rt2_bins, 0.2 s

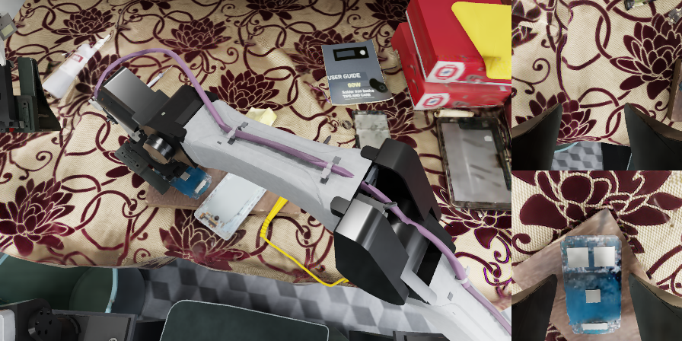R 300 184 38, 29 43 -86, 84 -55 0, 71. L 313 380 161, 56 1 -83, 1 -100 0, 61. Camera 54 -1 558, 43 5 -90, 5 -100 -3

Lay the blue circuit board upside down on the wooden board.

0 128 128 128 128 128 128 39 128 128 128 128 128 128 80
